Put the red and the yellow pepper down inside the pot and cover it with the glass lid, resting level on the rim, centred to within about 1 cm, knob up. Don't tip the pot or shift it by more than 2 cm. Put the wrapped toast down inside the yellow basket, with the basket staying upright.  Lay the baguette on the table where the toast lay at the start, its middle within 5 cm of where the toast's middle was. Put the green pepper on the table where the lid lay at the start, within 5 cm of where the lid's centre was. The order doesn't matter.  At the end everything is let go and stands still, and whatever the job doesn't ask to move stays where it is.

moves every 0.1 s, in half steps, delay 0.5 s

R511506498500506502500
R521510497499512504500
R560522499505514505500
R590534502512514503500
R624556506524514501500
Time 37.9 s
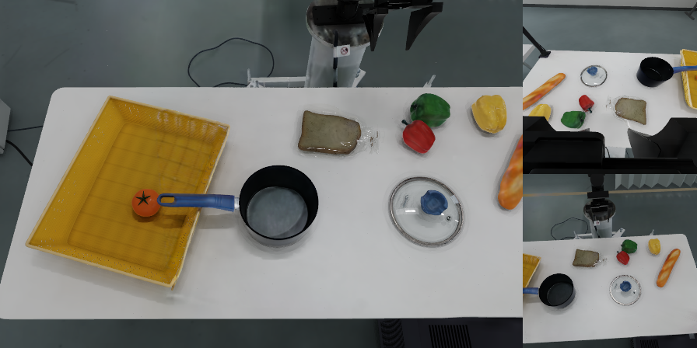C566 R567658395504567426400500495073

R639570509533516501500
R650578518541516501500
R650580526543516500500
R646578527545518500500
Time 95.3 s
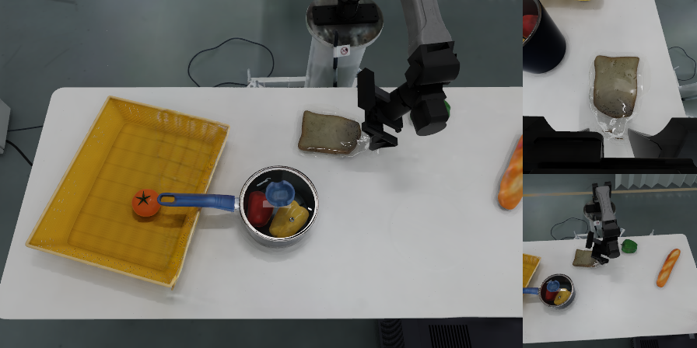C566 R565704368450587498510508599074

R501524504506496499500
R502518500
R502518500
R502518498
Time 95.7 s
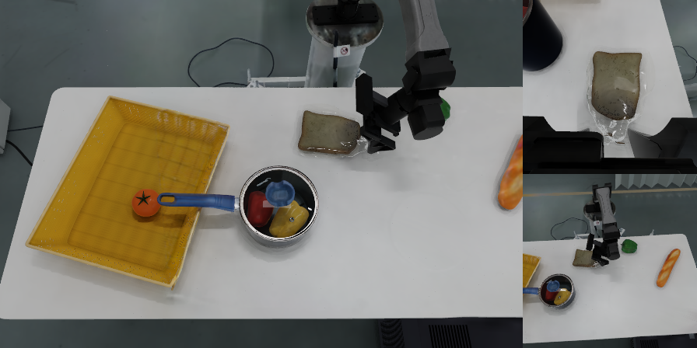C566 R565708367450587498510508599074

R502516500
R502512500
R502504498
hold
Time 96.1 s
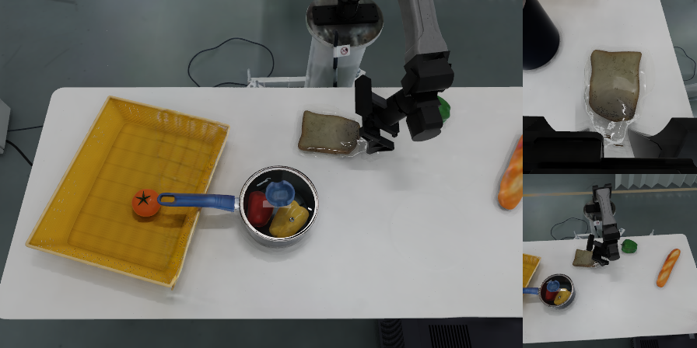C566 R565709368450587499510507599074

hold
hold
R500488498498502500460
R500478498496502501460
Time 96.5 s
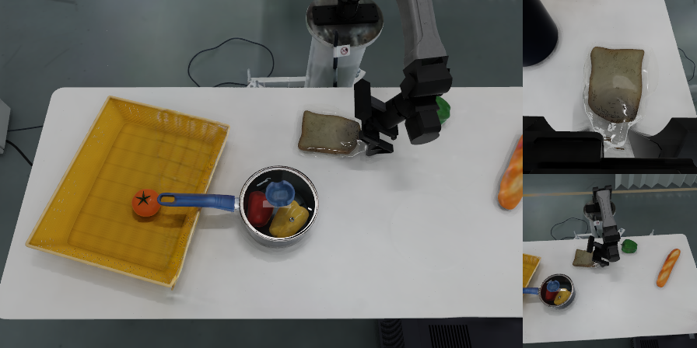C566 R565712368450587500508505599074

R496450499491502502460
R494424499487500503461
R490374500476500507483
R489328495462500512489
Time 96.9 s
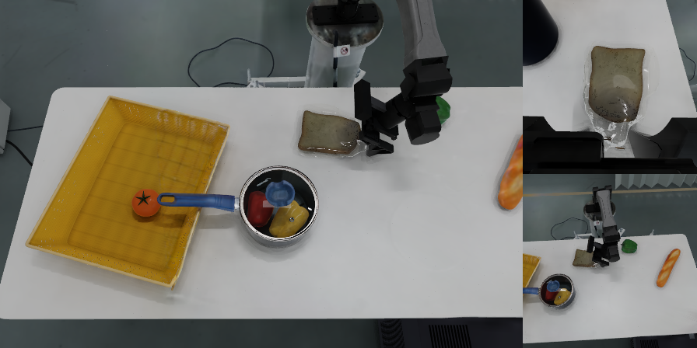C566 R566712368451587499508505600068

R480308499463498518489
R474314506468496523489
R442336511479496530490
R408354518488496536490
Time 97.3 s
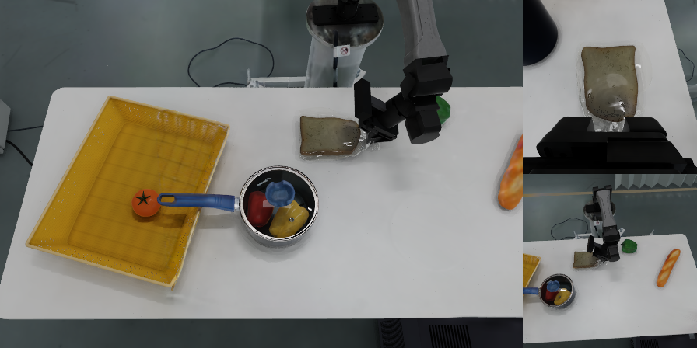C566 R565709368451587499508506600011

R369358524494496544490
R339350523497498551490
R321336521493498556490
R321328519491498557490
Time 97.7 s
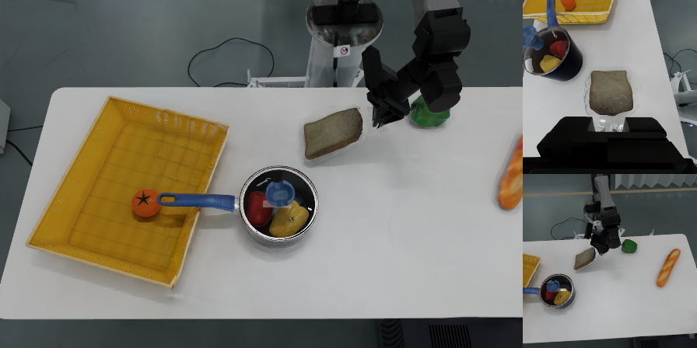C566 R563687367446583486506521598011

R326332518493496558490
R329336510491494557490
R335348505494492554490
R341358505496492552490
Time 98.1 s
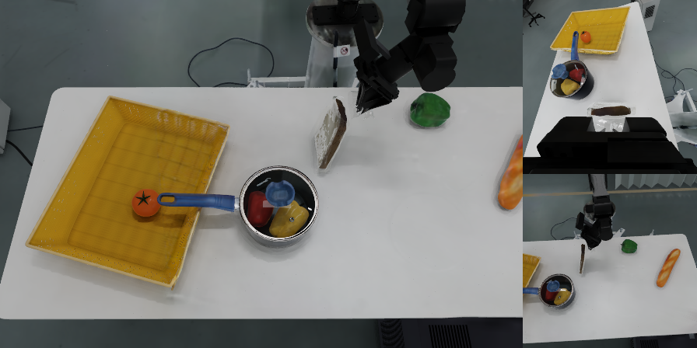C566 R544670367431571483500523597011

R348386502503490548490
R353408497510488545490
R348410494511486543490
R340400492508484545490
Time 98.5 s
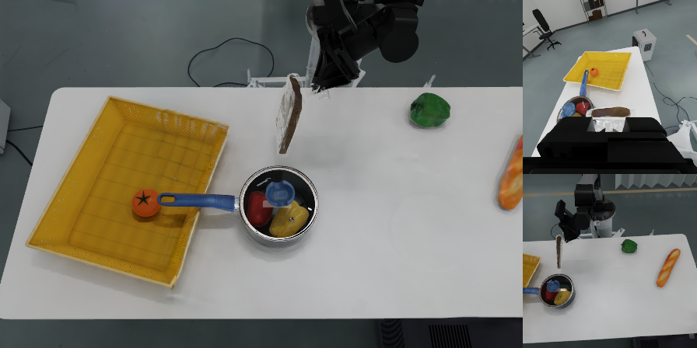C566 R517653368417553481492522597011

R327412483504484544490
R319436475507484543490
R328492465508486537490
R339534461511486531490
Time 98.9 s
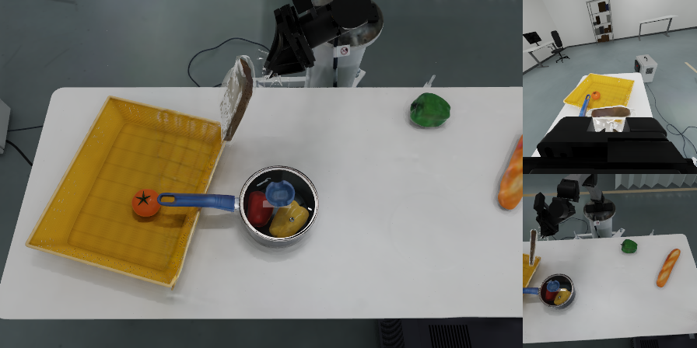C566 R496644368410539480485515598011

R383560465514490522490
R415566466513492515490
R449548472508494510490
R471526475505494507490
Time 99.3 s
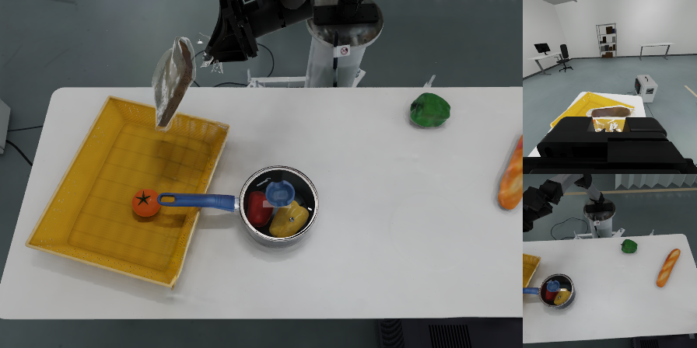C566 R468636368405523478479507597011

R481506483501496506490
R484496488499498506490
R490484491495500505490
R491478496495502505490
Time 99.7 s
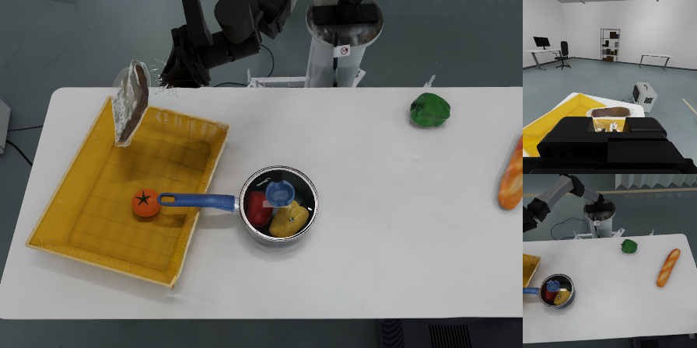C566 R446654364405521477475493597011

R492474498495502505490
R494476501495502505490
R495480503495502503490
R495482503
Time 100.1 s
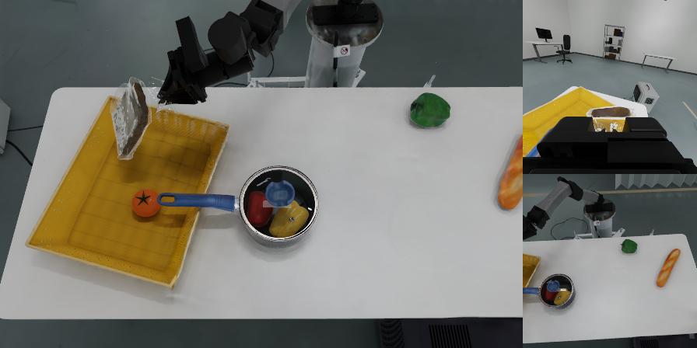C566 R445660362406522475473490596011

R495484503
R495486503
R497494503
R497498503
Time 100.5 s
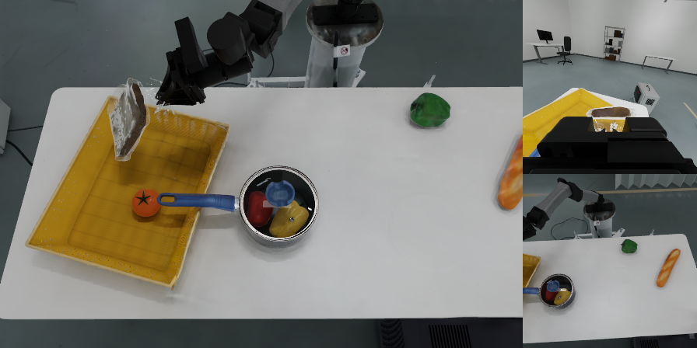C566 R445659361405521475473490596011

R497498503
hold
hold
hold
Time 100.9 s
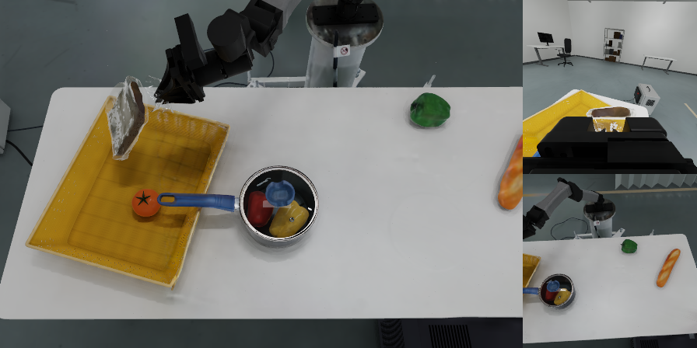C566 R444657361405520475473491596011

hold
hold
R492514490498500502490
R484532480495500503490
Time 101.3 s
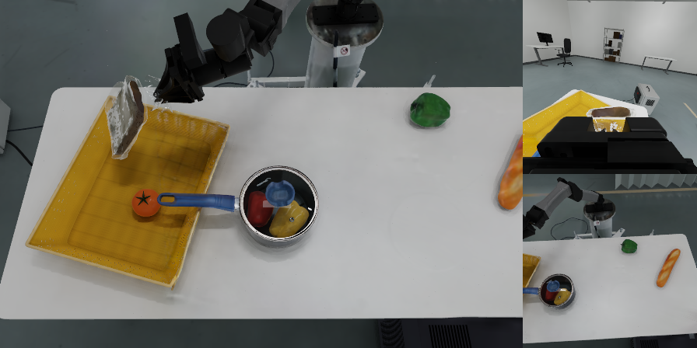C566 R444657361405520475473491596011

R478558470495500505490
R475582468495500503490
R478598472
R482604480
R499612494506500491490
R516624504512498482490
R542620512514498466490
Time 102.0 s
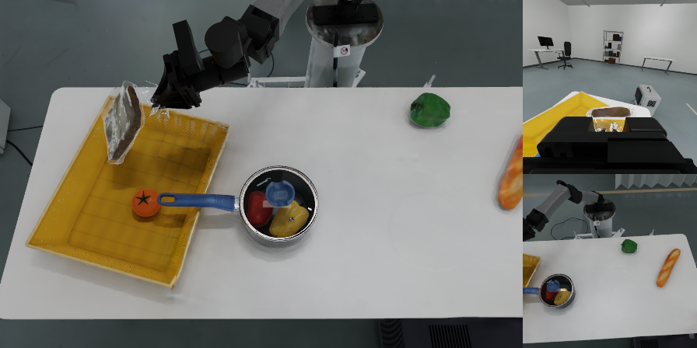C566 R442661359405517475474493596011

R564614515515498454490
R568596509513496452490
R564584506510496455490
R556566498507496461490
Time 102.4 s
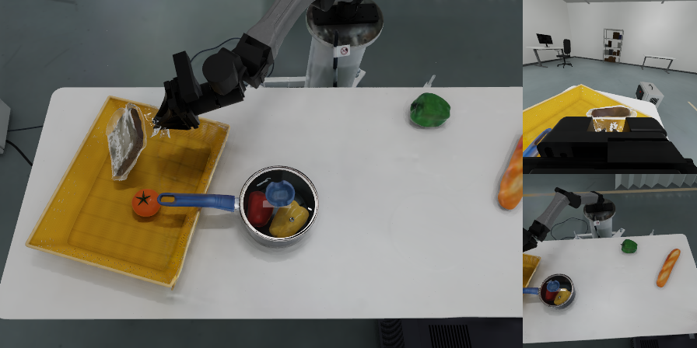C566 R440678356405520476474492596011

R549558493504496466490
R545560492505494470490
R545564494507494471490
R538564496508494475490
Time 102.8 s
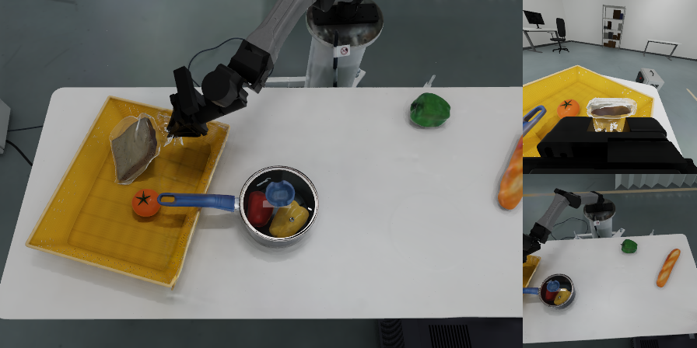C566 R444689359409535478474492596011

R532556493507494479490
R528546496506494485490
R526534496505494489490
R523526497504496491521
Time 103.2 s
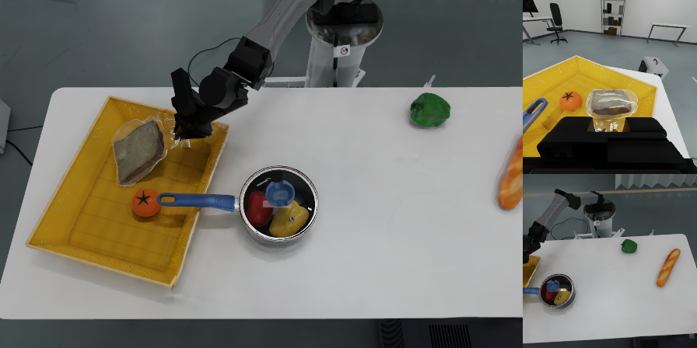C566 R448693359414546479474497597011

R521526497504496491521
R521526497504494491520
R521526497506494491500
R521524499506494491500
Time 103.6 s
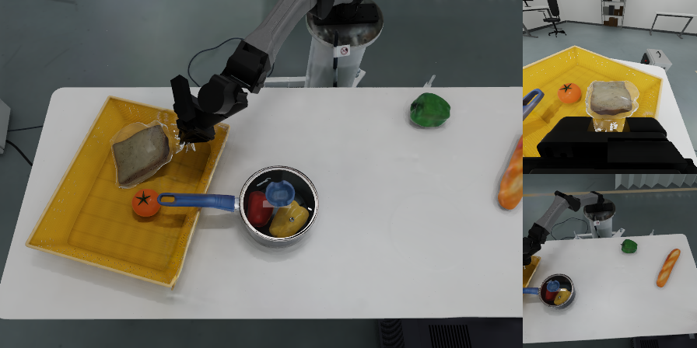C566 R449697359416550479474498597011

R518522500506496493500
R515518499505498495500
R508514500
R504508501
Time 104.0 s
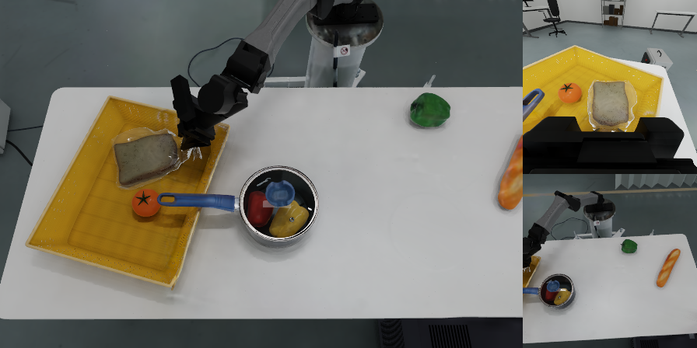C566 R449698359417551478474498596032

R498504502
R496498501
R494494501
R494494499
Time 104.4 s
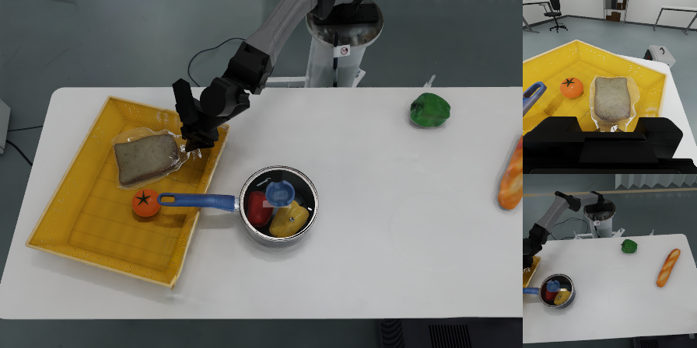C566 R452699358419554478472497596032

R494492499
R494494499
R494492501
R496492501
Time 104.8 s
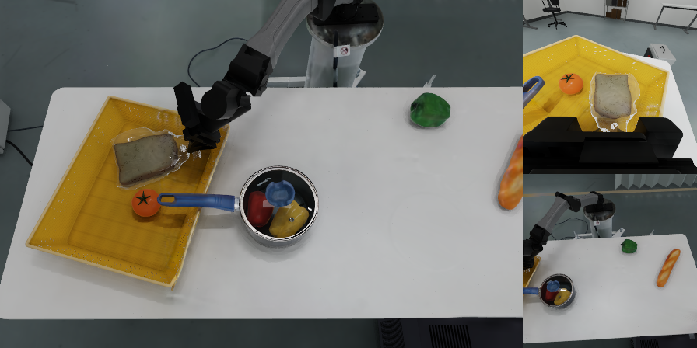C566 R452701358420555478472496596032

R496492501
R496492499
R496492499
R496492499
R498496502
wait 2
R498456500493500505500
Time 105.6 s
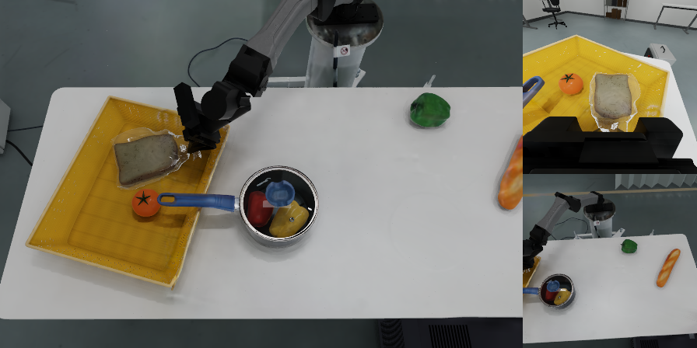C566 R452701358419555478472496596032

R497414497486500509500
R503382495480498514521
R510350490474498517521
R547342490472484514533
R580350492475470511519
R634390498485444501512
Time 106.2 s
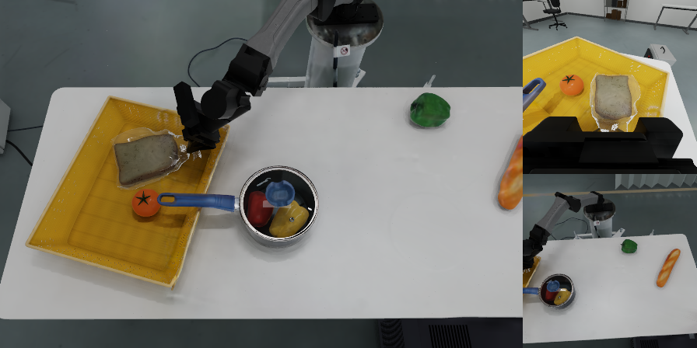C566 R452701358419555478472497596032

R668420493493424496500
R698454504504404493500
R712474515510392490500
R715486530516382491500
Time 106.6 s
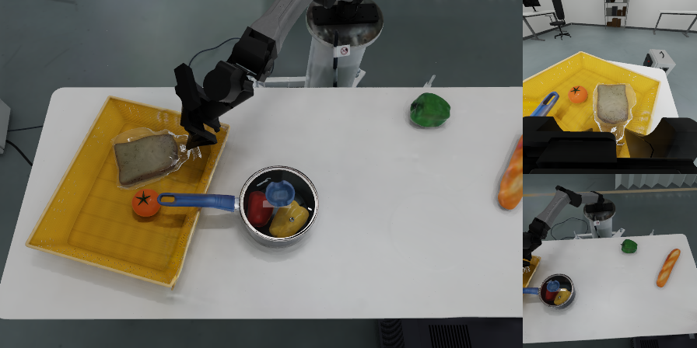C566 R454688359418550474470502596069

R712490540518378492500
R704494549522376495500
R700502558526376496500
R697506563527378500500
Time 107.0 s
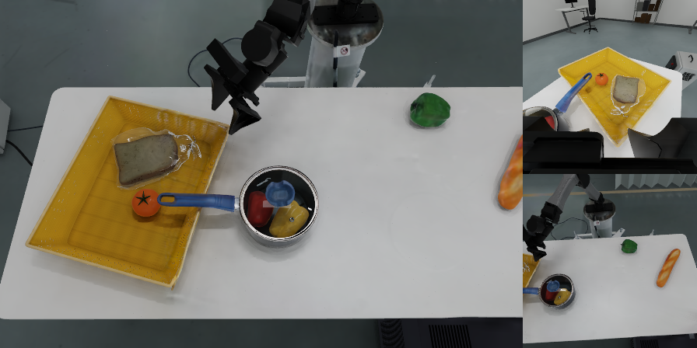C566 R479680364433555449441503581074

R693512573528378502500
R686516573528380504500
R679516571527380508500
R677516571524382512500
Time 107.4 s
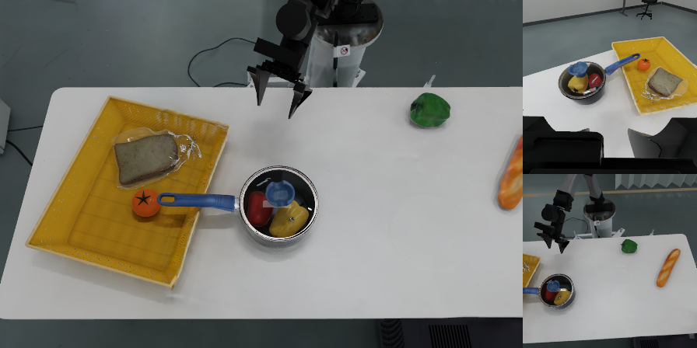C566 R511679370475564427405500532074

R673506568521382515500
R675496558512384517500
R675492550506386520500
R676504546502396519500
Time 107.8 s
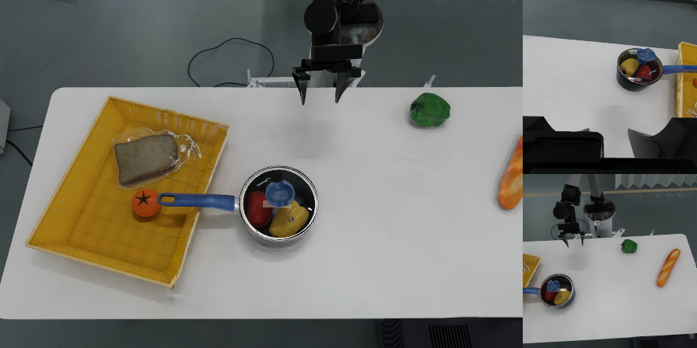C566 R534680376510573432402497483074

R675516544502404519500
R652526537501424515500
R627528527499440512500
R587530514498460508500
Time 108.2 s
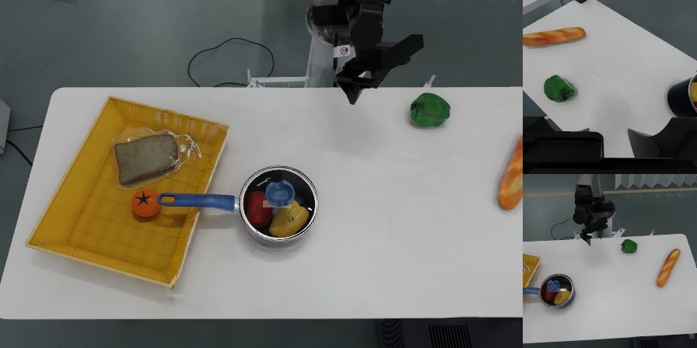C566 R562682383537581454428494431074

R563530502497470505500
R538528496497482503500
R524526495497490503500
R515514497496494501500
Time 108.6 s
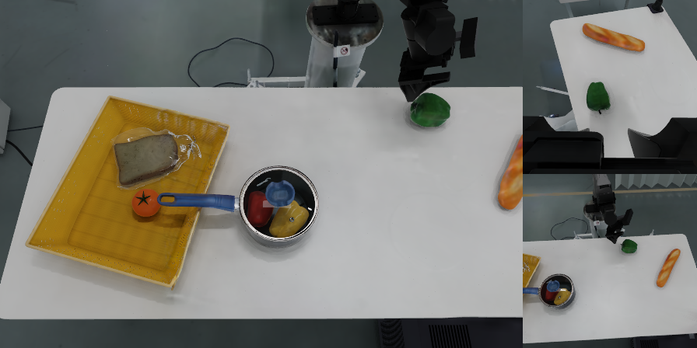C566 R591684389548585476469490405074

R511508498496496501500
R506508501
R503508505
R503508507
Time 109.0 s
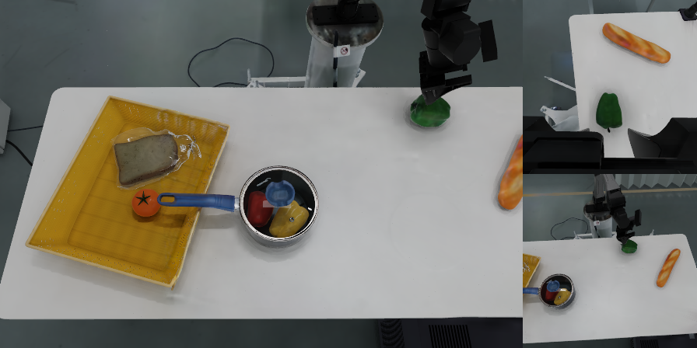C566 R601690390548586485484492402074

R504510509
R502508509
R503504505
hold
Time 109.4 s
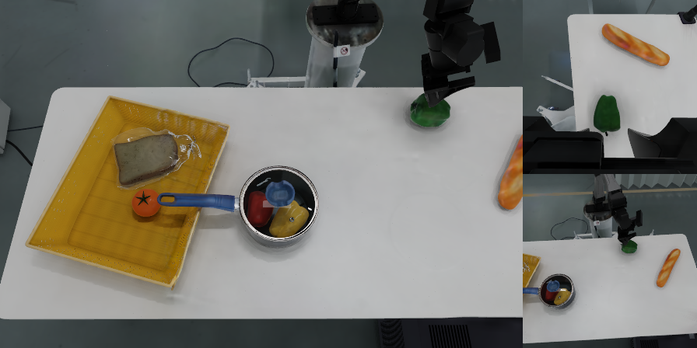C566 R602690389548586483484489402074

R500496498
R500496498
hold
hold
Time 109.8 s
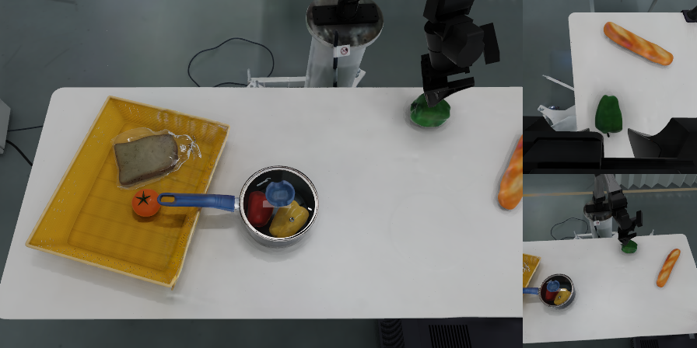C566 R603692390548587484485490402074

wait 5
R522504486496502499500
R543510475494504499500
R558530470494506499500
R565552468497508497500
R545560473500508498500
R525562481502508498500
R507558489504508499500
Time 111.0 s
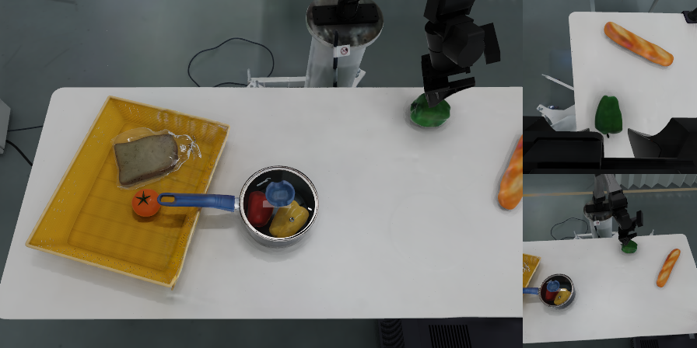C566 R605692390548586483487488402074

R499558496506506499500
R498556498506506499500
R496554499506504501500
R495552503508504502500
